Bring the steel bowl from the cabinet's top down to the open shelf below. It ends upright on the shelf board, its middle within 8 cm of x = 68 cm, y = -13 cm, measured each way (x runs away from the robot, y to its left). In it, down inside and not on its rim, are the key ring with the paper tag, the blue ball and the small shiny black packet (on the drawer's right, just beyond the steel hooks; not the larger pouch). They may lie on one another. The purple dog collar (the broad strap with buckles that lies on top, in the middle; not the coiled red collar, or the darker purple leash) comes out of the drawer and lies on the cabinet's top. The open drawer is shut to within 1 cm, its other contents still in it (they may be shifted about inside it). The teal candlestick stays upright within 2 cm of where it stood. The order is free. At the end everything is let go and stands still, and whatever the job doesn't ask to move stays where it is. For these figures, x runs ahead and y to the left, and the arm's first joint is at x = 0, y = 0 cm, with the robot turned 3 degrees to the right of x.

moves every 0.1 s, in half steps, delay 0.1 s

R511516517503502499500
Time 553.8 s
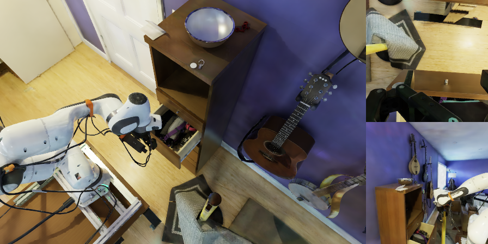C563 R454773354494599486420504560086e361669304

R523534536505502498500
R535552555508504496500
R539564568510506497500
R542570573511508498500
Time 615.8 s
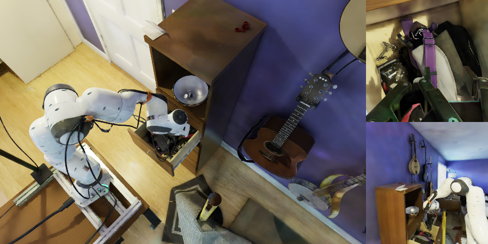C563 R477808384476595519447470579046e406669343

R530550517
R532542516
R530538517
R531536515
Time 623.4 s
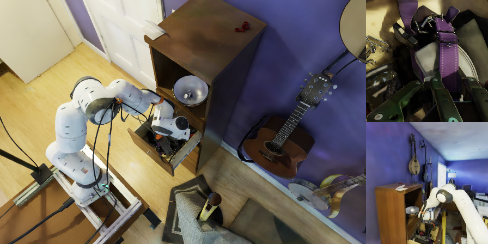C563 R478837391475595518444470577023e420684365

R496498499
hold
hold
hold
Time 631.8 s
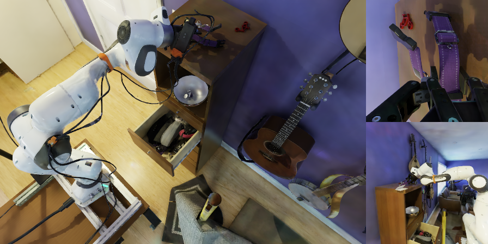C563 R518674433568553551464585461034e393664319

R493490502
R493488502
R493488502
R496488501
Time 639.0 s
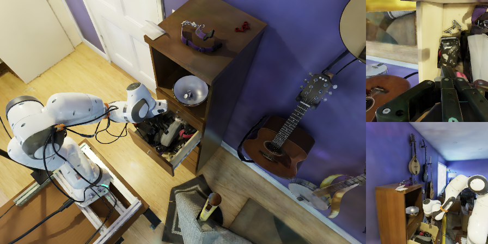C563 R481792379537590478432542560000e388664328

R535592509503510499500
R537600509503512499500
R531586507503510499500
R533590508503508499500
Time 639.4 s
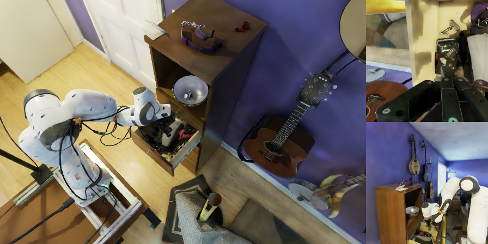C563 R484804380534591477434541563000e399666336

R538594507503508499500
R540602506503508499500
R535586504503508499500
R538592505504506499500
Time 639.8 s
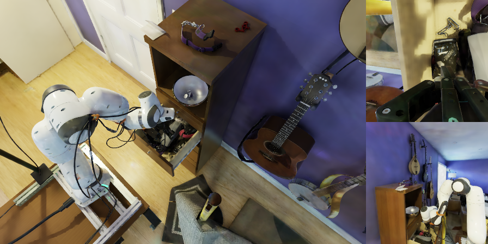C563 R487814381533591476435541564000e408669342

R540592508505506498500
R542592507505504498500
R537588505
R532580505
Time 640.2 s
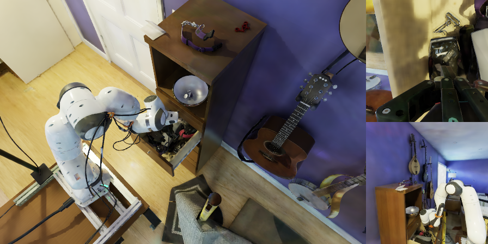C563 R491825382532591476436540566000e418675348

R528568506
R526556505
R521548506
R518540504
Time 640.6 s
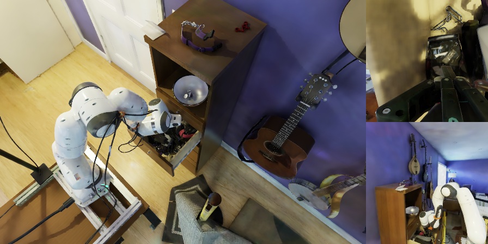C563 R494833382532592476436540566000e424680353

R514536503
R512534502
R510534502
R508534501
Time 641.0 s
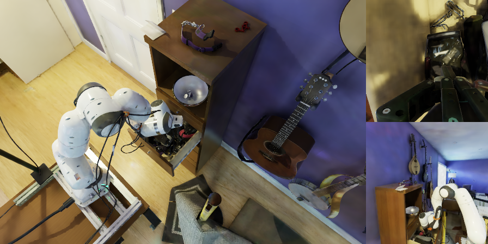C563 R496836383532591476436540566000e427683354

R506528500
R504524499
R502518501
R500516500
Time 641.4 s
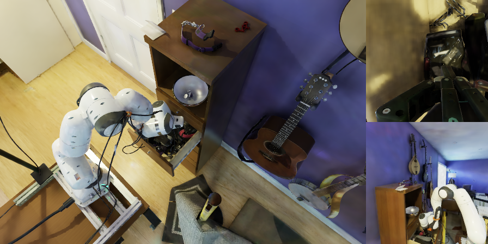C563 R497838383532592476436540566000e429685355

R500514500
R500514500
R499512497
R499510497
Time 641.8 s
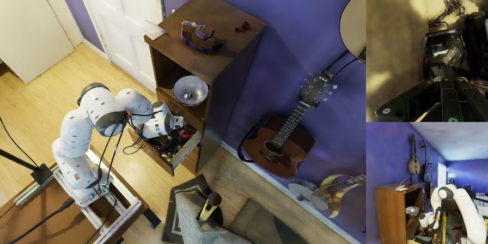C563 R497839383533591476437540566000e429685356

R500504500
hold
hold
hold
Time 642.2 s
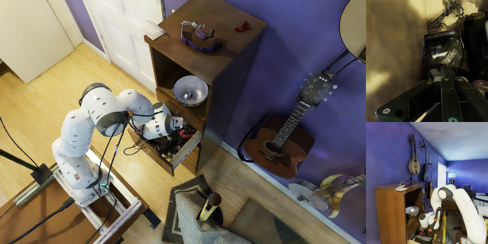C563 R497840383533592477437540567000e430686356

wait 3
R501504498
R501510496
R504514495
R506518494
R508522495
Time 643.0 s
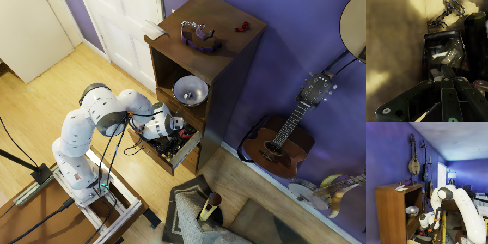C563 R497841383533591477437540567000e430686356

R500500500
R500500500
R499496502
hold
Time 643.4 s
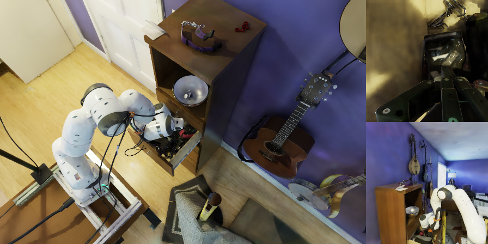C563 R498842382533591477437540567000e431687357

R495502496
R489508494
R466508481497504509500
R443508471495506519500
R425506460492508529500
R415500454490508535500
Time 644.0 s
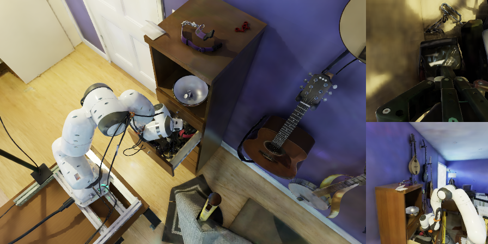C563 R494844381530592476437538568000e431687356

R412490449488508538500
R405488444488508538500
R402488443488508540500
R401488445488508538500
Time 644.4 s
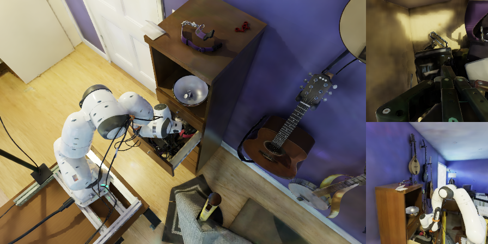C563 R485844376514594470435531569000e431685353

R422490457491506531500
R444474471494504521500
R463458480497502514500
R489440496498500510500
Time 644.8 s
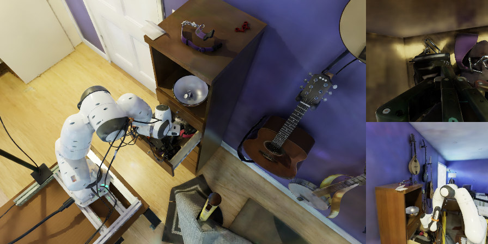C563 R477844372502594466434527570000e430684350

R512428509499498508500
R512438507499498508540
R508456503500500506540
R495476496499500508540
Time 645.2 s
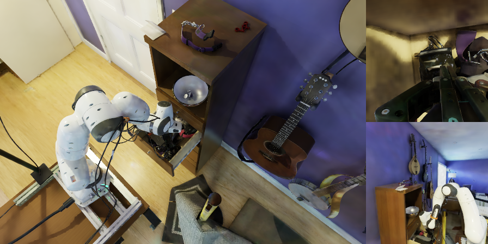C563 R479837373502594466434527570007e428681349

R488488493499500508540
R486492493499500508540
R485492495499500508537
R489492496500500506527
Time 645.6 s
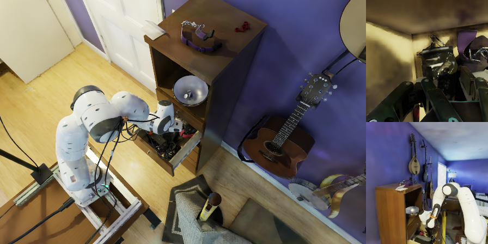C563 R479835373501594466434526570045e427680348

R492492497501500504518
R496492499499500502508
R498494499
hold
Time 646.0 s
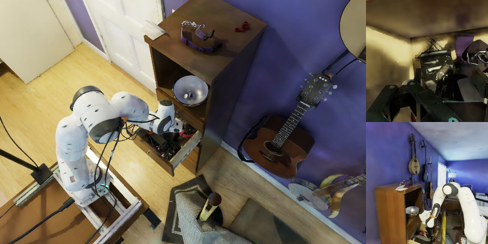C563 R478835373498594465433524570068e427680347

hold
hold
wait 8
R508518503496502492500
R515536505492504486500
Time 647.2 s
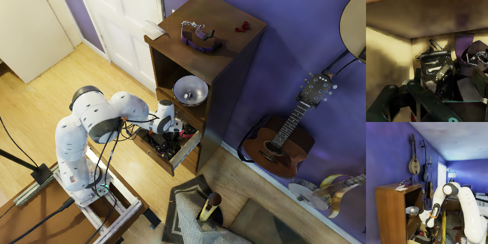C563 R478834372498594465433525570068e426680348

R521558506488506481500
R527572508486506480500
R529568508491504484500
R530566505494502487500
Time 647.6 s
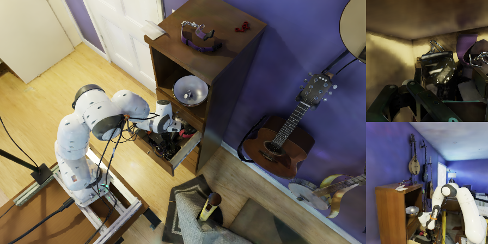C563 R478840372503591459437533570068e428683352

R532558501497500490500
R531552496499500491500
R528544499499500491500
R525538501500498494500
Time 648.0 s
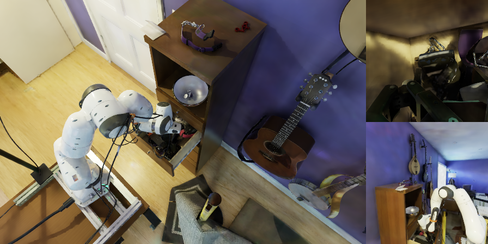C563 R480845371504591458439536571068e432687355

R521536501500498494500
R521536501500498494500
R522536499500498494500
R520536499500498494500
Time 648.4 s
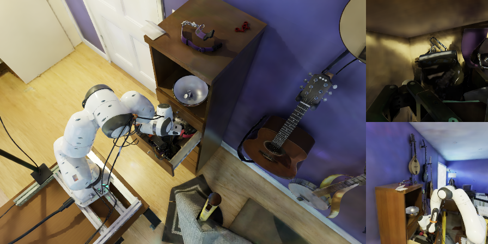C563 R480847370504590458439536571068e433688356

R519532501500498494500
R518528502500498494500
R519522507502498494500
R519520507502498494460
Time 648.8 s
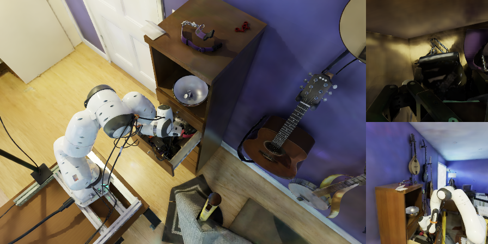C563 R480849369504590457439536571068e434690356

R519518507502498494460
R517518506500498494460
R515518505501498496460
R511518506501498498460
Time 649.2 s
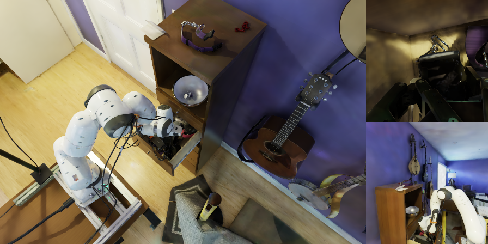C563 R481850370506590457439537570052e434690356

R509518503501498498460
R509518503501498498460
R509518503
R509518503
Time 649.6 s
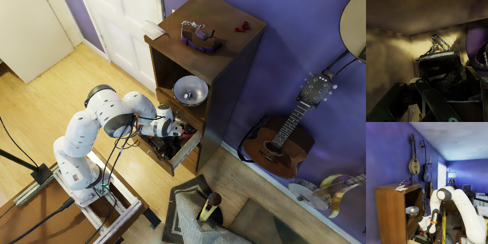C563 R482850370507590457439537570052e434690357

R509518503
R509518503
R508518503
R508518503
R508518503
R508518503
R508518503
R508518503
R508518503
R508518503
R507486511
R504454518
R502416524501496496490
R494380528501490496490
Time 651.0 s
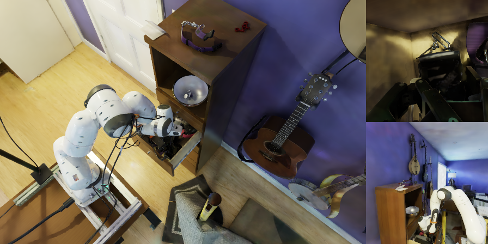C563 R483848371508590458439538570052e433689356

R484344522500478494490
R474322512500466494490
R468360499499472496490
R465358490498466495490
